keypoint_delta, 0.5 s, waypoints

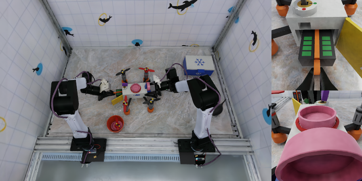R 46 870 498, -96 27 -6, -6 2 100, 75. L -162 886 479, 86 50 7, 9 -1 -100, 7. Camera 950, -2 87 49, 100 2 0

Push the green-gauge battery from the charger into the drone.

R500499500498503540502501458 L516500503500500509500500495
